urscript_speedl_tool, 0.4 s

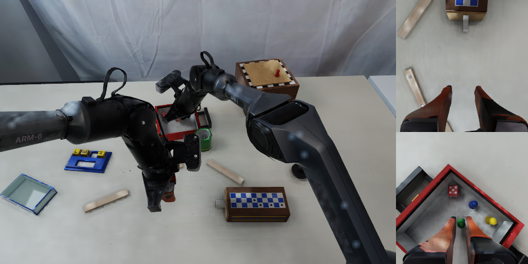R -75 557 587, -37 87 32, 65 0 76, 8. L -74 501 296, 18 98 0, -1 0 -100, 31. Camera 592, -2 73 68, 100 3 0

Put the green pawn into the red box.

speedl(in_tool([-0.005, -0.001, 0.007, 0.00, 0.00, 0.00]), a=5) # right
rq_move(255) # right
speedl(in_tool([0.000, 0.000, 0.000, 0.00, 0.00, 0.00]), a=5) # left
rq_move(174) # left
